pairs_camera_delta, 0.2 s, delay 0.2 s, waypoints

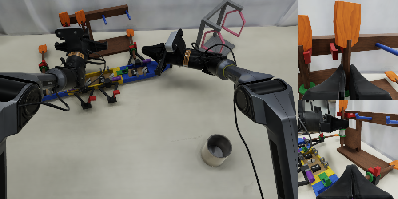R -10 -163 805, -93 -23 29, 35 -79 50, 0. L -214 -224 815, 1 -76 65, 100 -1 -2, 7. Camera 713, 2 -52 -85

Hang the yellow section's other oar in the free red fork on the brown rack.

R: position x=-1 y=+0 z=+0 rotation rx=+0.1 ry=+0.0 rz=+0.1 | L: position x=-4 y=-3 z=+4 rotation rx=-0.9 ry=+0.1 rz=-0.3 grip=-7
